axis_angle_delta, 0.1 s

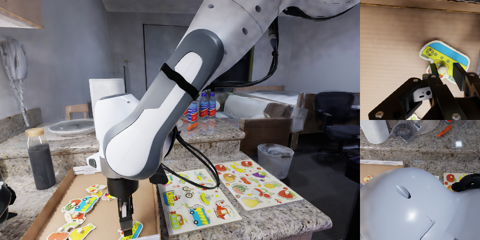R 412 377 27, -1 0 -100, -99 14 1, 26. Camera 10 421 413, 87 -43 -25, -44 -90 0

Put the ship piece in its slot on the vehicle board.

position: 0.5 0.1 -0.7; rotation: -0.42 -0.30 -0.86 0.7; gripper: 2.7
